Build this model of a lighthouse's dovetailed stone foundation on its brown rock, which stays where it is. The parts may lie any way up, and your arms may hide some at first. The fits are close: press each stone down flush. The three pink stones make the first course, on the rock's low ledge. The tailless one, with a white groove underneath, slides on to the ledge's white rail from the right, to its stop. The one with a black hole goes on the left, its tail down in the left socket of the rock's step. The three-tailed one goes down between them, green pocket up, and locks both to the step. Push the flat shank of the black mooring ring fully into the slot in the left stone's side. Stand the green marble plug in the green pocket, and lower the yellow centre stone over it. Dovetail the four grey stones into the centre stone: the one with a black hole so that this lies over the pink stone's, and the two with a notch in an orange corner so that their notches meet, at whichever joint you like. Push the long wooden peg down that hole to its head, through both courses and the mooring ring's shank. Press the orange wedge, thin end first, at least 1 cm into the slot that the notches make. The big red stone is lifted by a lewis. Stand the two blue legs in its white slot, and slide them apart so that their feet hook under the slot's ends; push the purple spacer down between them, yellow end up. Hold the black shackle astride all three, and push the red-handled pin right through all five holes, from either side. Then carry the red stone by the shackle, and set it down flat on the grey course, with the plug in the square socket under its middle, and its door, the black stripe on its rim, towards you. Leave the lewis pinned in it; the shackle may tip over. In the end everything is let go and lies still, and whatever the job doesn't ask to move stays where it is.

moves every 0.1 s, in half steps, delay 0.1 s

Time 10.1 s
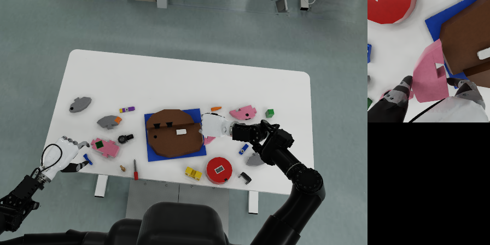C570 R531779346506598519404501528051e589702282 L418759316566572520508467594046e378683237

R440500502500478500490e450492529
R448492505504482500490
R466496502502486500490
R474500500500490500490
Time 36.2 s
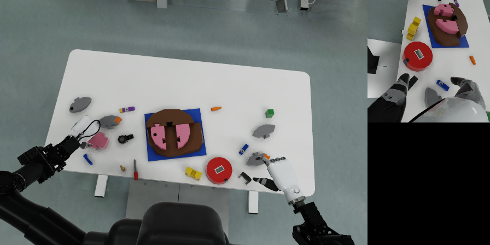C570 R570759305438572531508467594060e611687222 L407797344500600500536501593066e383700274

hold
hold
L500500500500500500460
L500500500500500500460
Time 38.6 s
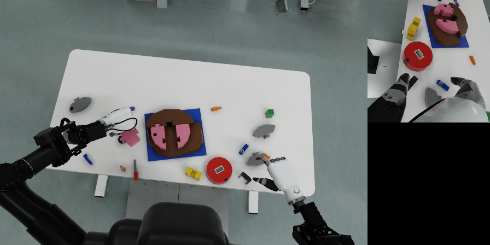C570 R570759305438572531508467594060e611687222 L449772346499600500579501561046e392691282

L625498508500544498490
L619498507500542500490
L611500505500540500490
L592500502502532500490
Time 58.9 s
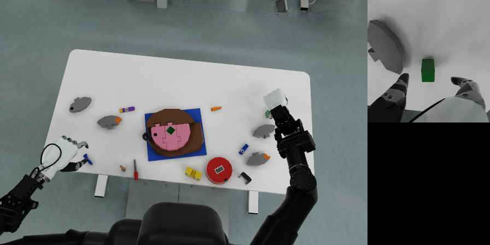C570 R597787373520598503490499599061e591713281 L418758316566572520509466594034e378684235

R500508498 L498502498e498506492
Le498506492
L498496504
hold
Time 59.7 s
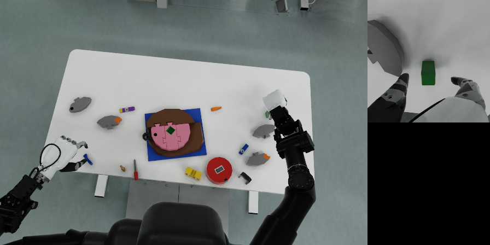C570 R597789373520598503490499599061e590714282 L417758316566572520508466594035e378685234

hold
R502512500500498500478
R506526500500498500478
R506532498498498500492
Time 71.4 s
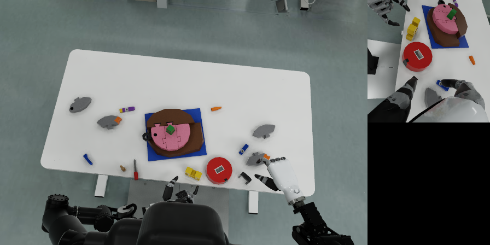C570 R570759305437571532509467594036e611688222 L509785297539519590591502460075e401755265

L513506515
L507500510
L502498504
hold
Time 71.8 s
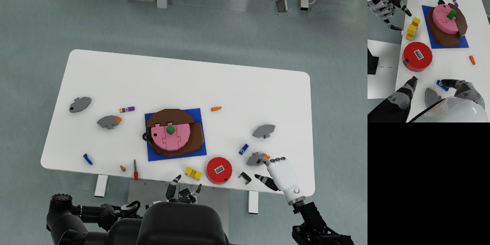C570 R570759305437571532509467594037e611688222 L511786299539521589591500460075e403756266

hold
L505502512
L511504523
L514504527
L511504523
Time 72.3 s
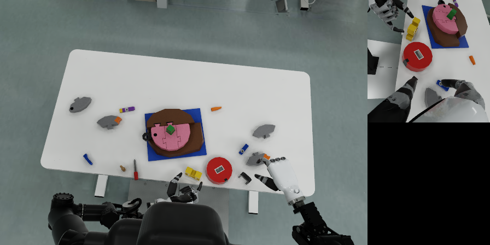C570 R570759305437571532509467594037e611688222 L512787301539521589591501460075e404757266

L509502519
L507502516
L505500510
L502500504
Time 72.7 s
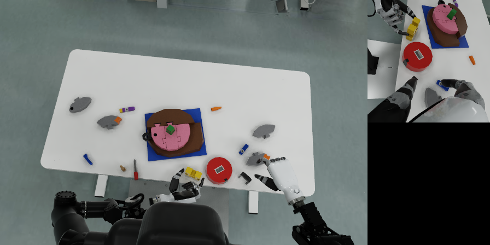C570 R570759305437571532509467594037e611688222 L514788305539521589591501460075e407757268

hold
hold
hold
L500498500500500500460
L500498500500500500460
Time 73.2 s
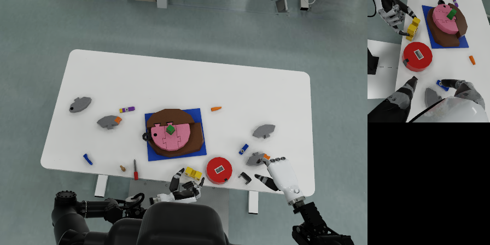C570 R570759305437571532509467594037e611688222 L514788306539521589591500460075e407757268

L500500500500500500460
L500500500500500500460
L500500500500500500460
hold
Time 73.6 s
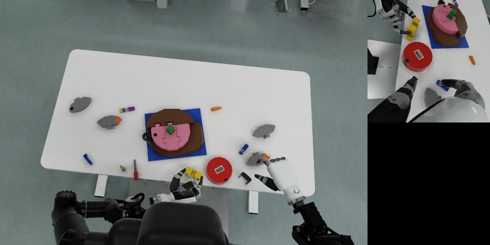C570 R570759305437571532509467594037e611688222 L514788306540521589591500460063e407757269

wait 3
L500482500
L500464500
L505442510520506503490
L509430515538510506490
L516422527563518512490
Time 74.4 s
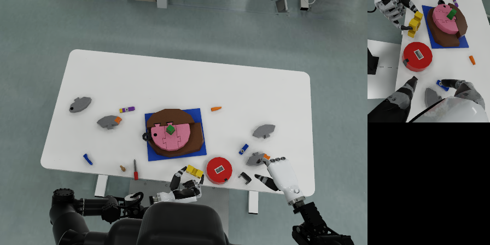C570 R570759305437571532509467594037e611688222 L515779306542513590590506457063e406754271

L522418531581524517490
L520436527589524518490
L519450517589526516490
L517470509587528519490
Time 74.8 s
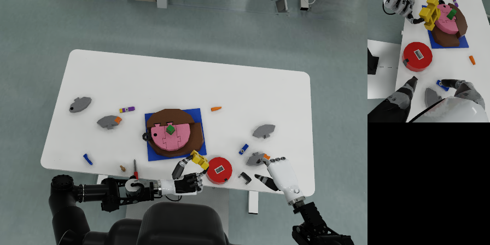C570 R570759305437571532509467594037e611688222 L519764311558468575580542457063e407747281

L516478505589528518490
L512488501589530518490
L508492500587530519490
L500496502587530519490
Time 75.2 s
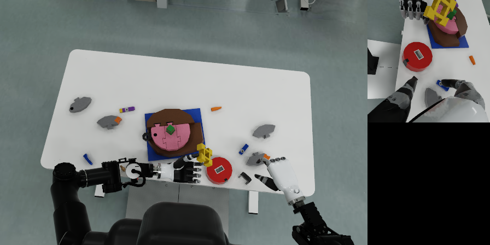C570 R570759305437571532509467594037e611688222 L522760311576441528564574481063e410738290

L496498502587532521490
L490500507586530523490
L485502509585532521490
L475502518586532523490
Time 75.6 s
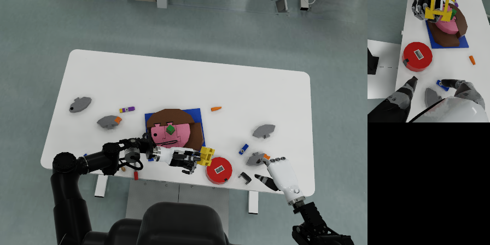C570 R570759305437571532509467594037e611688222 L521761310584455472552583520063e413728296

L471502524586532525490
L464498538584532527490
L457496547584532529490
L450494561584532531490
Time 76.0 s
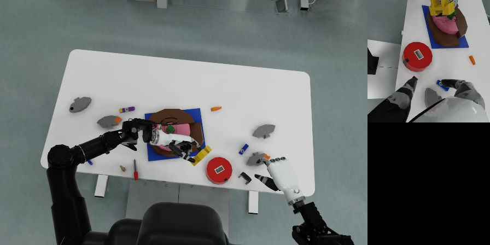C570 R570759305437571532509467594037e611688222 L514763316577502436546568558063e414715299

L444492568582532533490
L441496580582530533490
L437500582582530535490
L437506584576526535490
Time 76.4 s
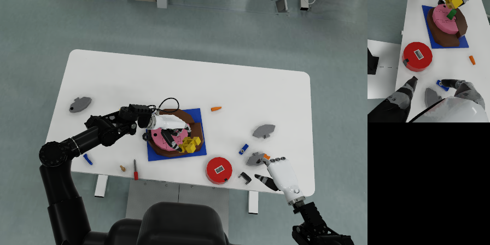C570 R570759305437571532509467594037e611688222 L501764331553560440550535579063e414702299

L439510586572524534490
L450514571556518529490
L461512555542514523490
L473510542531510516490
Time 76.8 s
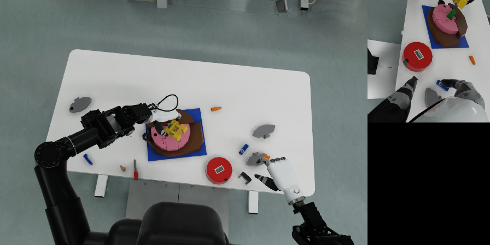C570 R570759305437571532509467594037e611688222 L490766347527592471558509581063e414695298

L480510529523506513490
L483510521517504509490
L487506517512504507490
L491504509506502504490
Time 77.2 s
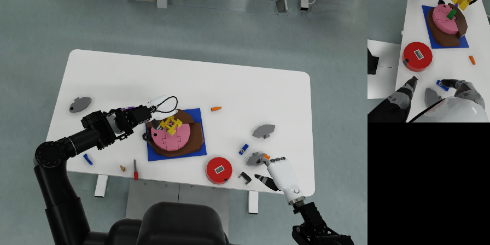C570 R570759305437571532509467594037e611688222 L486768354518597486561500579063e414695298

L496502502
hold
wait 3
L498518500
L500532500
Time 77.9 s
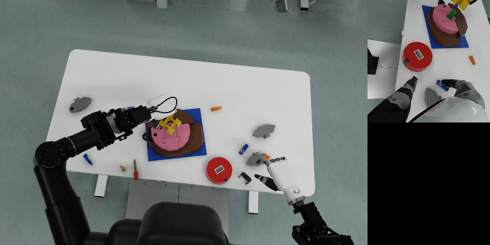C570 R570759305437571532509467594037e611688222 L485768354517598487562499579063e414695298

L500542498496498500490
L500540500
L500534500
L500528498
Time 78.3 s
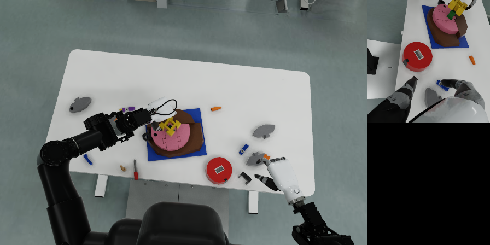C570 R570759305437571532509467594037e611688222 L485775355517598487561500579063e415698299

L500520498
L500518498
L498512500
L498506500
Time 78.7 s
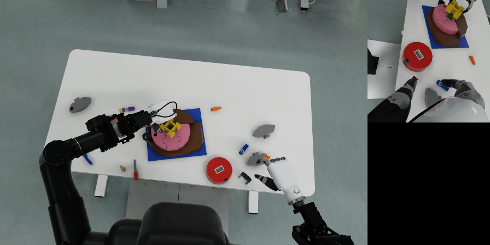C570 R570759305437571532509467594037e611688222 L485779354518597486561500579063e415700300

hold
hold
L500508500
L500516500
L500520500
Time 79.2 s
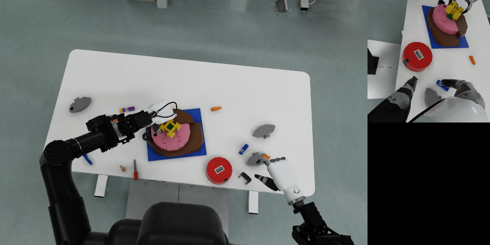C570 R570759305437571532509467594037e611688222 L485780354517597486561500579063e416701300

L500520500
L500520502
L500520502
L500518500502500502490
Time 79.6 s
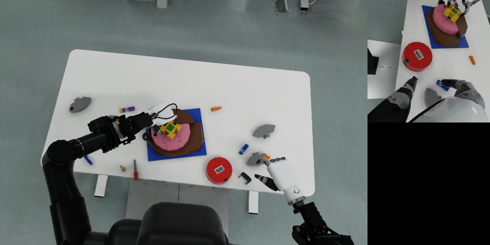C570 R570759305437571532509467594037e611688222 L485783354517597486561500579063e417703301

L498516500
L498510502
L498506502
L498506502
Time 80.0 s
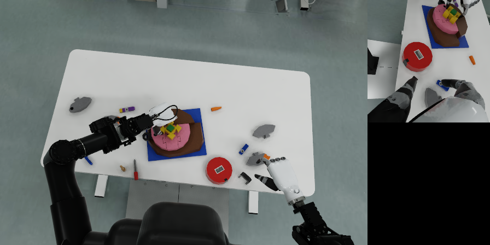C570 R570759305437571532509467594037e611688222 L485786354517598487562500579063e417705301

L498506502
L498506502
L498506500
L498506500
L498506500
L498506500
L498506500
L498506500
L498506500
L498506500
L498506500500498502521
L498506500500498502521
L498506500500500500517
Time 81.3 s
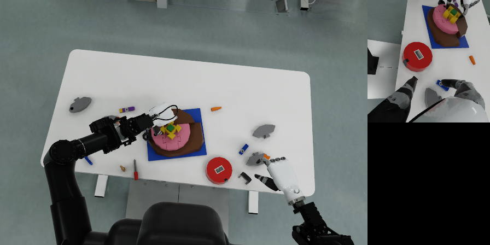C570 R570759305437571532509467594037e611688222 L485786354517598487561500579068e417705301

L498504500498500500505
L498502500
hold
hold
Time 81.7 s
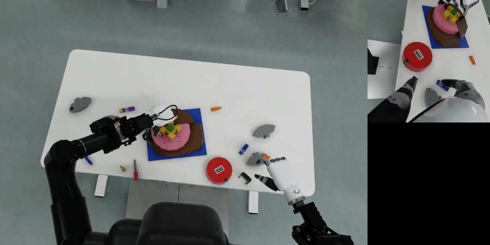C570 R570759305437571532509467594037e611688222 L485787355516598487561500579075e417705301

L500486500
L498472502
L496466506
L496466506
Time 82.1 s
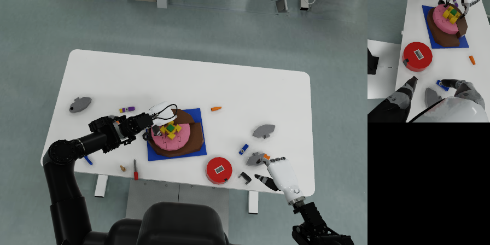C570 R570759305437571532509467594037e611688222 L485784355516598486561501579076e417703301

L498472504
L500476504
L500488502
L500494502
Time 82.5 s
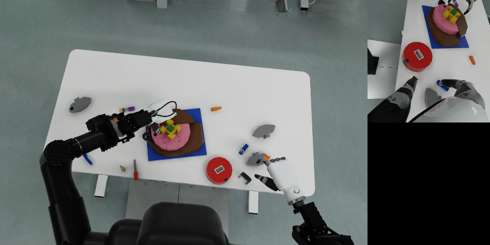C570 R570759305437571532509467594037e611688222 L484779355516598487561501579076e416701300

hold
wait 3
L484498505502494500493
L466500508502488500493
L437504514502476500500
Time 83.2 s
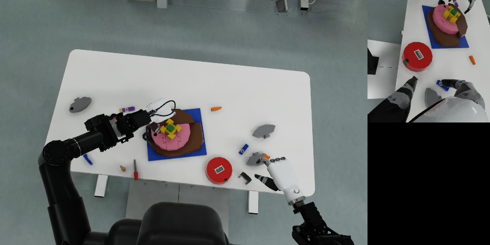C570 R570759305437571532509467594037e611688222 L482779356517598488559500581074e414700299

L417508517504466500500
L395510523504458502500
L381512523504454502500
L373512526506452500500
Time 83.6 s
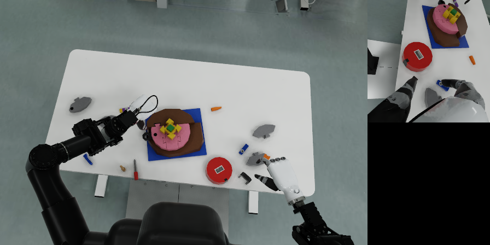C570 R570759305437571532509467594037e611688222 L465779360519598496536497593073e406700296

L373512526506452500500
L375512526504452502500
L377510526504452500500
L377508528506452500500
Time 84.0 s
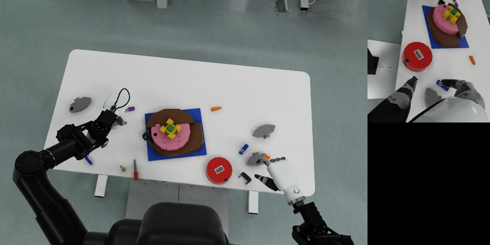C570 R570759305437571532509467594037e611688222 L440781366519598506502493600073e398702291

L375510526506452502500
L377510526506452502500
L377510528506452500500
L383510525506454500500
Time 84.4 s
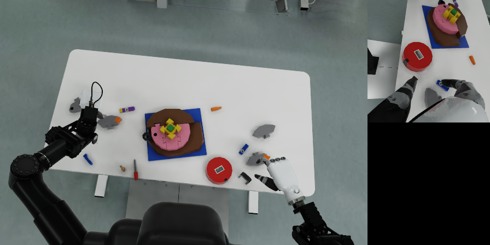C570 R570759305437571532509467594037e611688222 L418783371515598515472489595073e395704288

L389510523504456502500
L413510519504466502500
L431510516502472502500
L457520513502482500500
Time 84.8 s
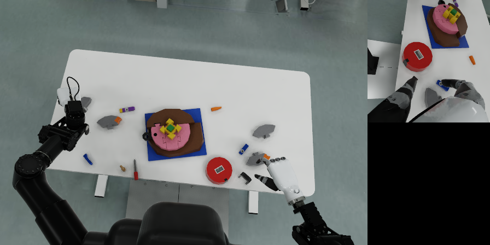C570 R570759305437571532509467594037e611688222 L394784376508597523443486581073e396708289

L477526511502490500500
L494528506e521510515
L502524504e519504515
L502510506
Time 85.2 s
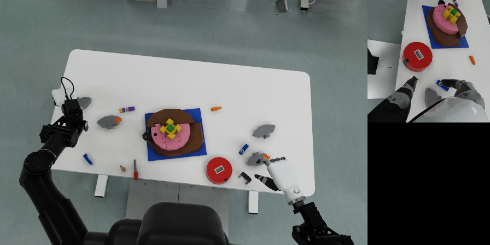C570 R570759305437571532509467594037e611688222 L389789378507597525437485576073e399712292

L502504502
hold
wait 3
L500514504
L500526506498504500500
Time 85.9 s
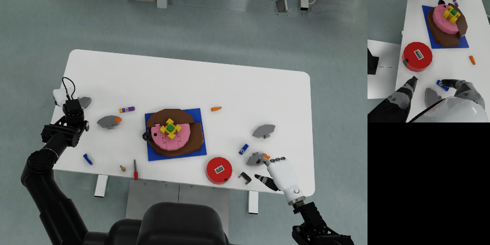C570 R570759305437571532509467594037e611688222 L389789378507597525437485576073e400712292

L504532506
L502530506
L504524506
L502520504
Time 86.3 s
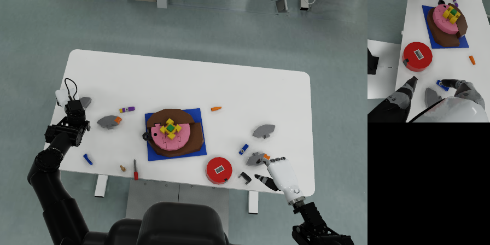C570 R570759305437571532509467594037e611688222 L389795380507597524438485577073e403716294

L502512502
L502506500
hold
hold
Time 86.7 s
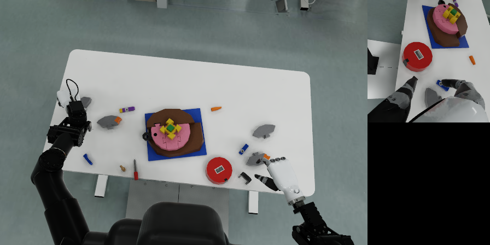C570 R570759305437571532509467594037e611688222 L390797380507597524438486577073e404718294

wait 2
L500500500500500500460
L500500500500500500460
L500500500500500500460
L500500500500500500460
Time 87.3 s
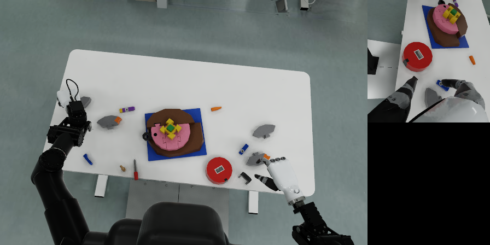C570 R570759305437571532509467594037e611688222 L390797380507597524438486577053e404718294

L500500500500500500460
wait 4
L500480500
L500462500
L526450492502510502490
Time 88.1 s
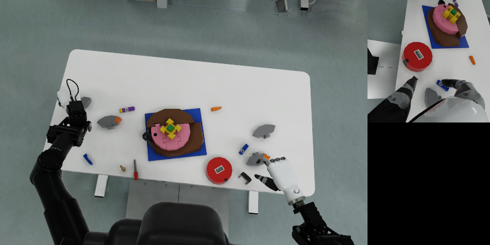C570 R570759305437571532509467594038e611688222 L390796380508597523439486578053e403716294

L553452481502522500490
L584462465502534498490
L597466456502540500490
L611472451500544500490
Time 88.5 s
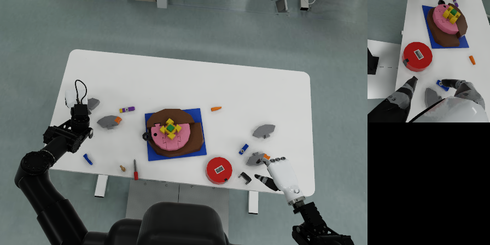C570 R570759305437571532509467594038e611688222 L401789376511597522451485586053e398708291

L613472453502544500490e493458488
L613472453500544500490e500462494
L615470455500546500490
L617472453502546500490
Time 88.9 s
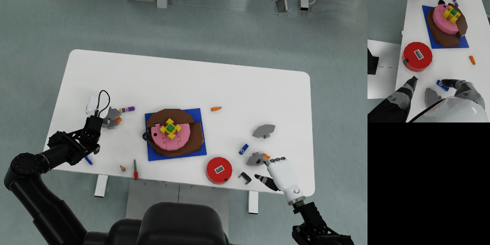C570 R570759305437571532509467594038e611688222 L428783364518597516486486598053e395700288

L615476451500546500490
L617474451500546500490
L617474453500546500490
L617476453500544498490
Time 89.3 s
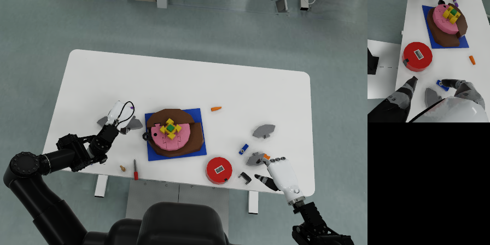C570 R570759305437571532509467594038e611688222 L449779355522597511515486598053e397697289

L613474455502544498490
L596478462502538500490
L578482471500530500490
L557486478500520500490
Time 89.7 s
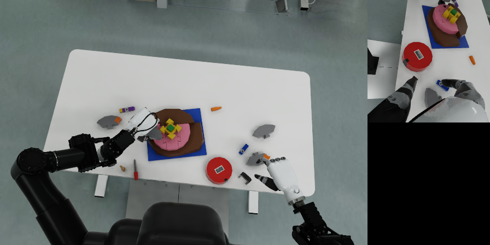C570 R570759305437571532509467594038e611688222 L473775345525597502546486588053e402694292

L543488485502516500490
L531490488502512500490
L526492492502508500490
L514494497
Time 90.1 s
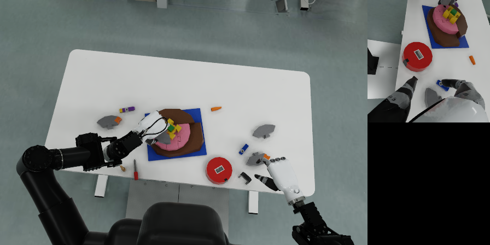C570 R570759305437571532509467594038e611688222 L481773342525597500555486582053e406693294

L506496500
L502496502
L502496502
L502496502
L502496502
hold
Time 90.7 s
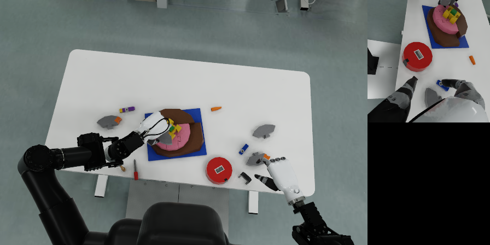C570 R570759305437571532509467594038e611688222 L482773341525597500556486582053e406693294

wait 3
L498514500
L496526498
L494532496
L496530498
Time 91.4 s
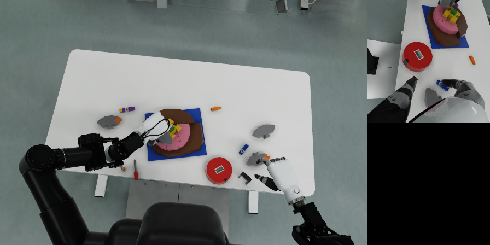C570 R570759305437571532509467594038e611688222 L482775342525597501556485581053e407695295

L498524500
L498520498
L498516498
L498516498
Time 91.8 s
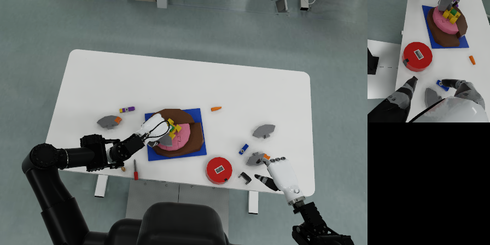C570 R570759305437571532509467594038e611688222 L482779342525597500556485581053e408697296

L498512500
L498506498
L498504498
L498504498
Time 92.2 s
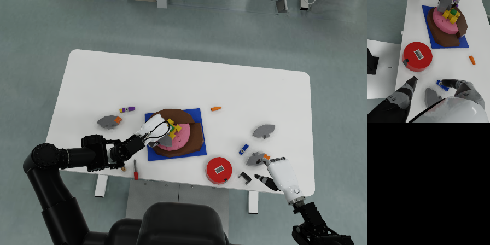C570 R570759305437571532509467594038e611688222 L482781342525597500556485581053e408698296

L498504498
L498504498
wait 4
L500500500498500500521
L500500500498500500521
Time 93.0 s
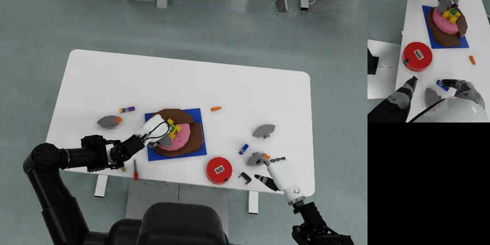C570 R570759305437571532509467594038e611688222 L482781342525597500556485582053e408698296

L500500500500500500518
L500498502500500500505
hold
hold
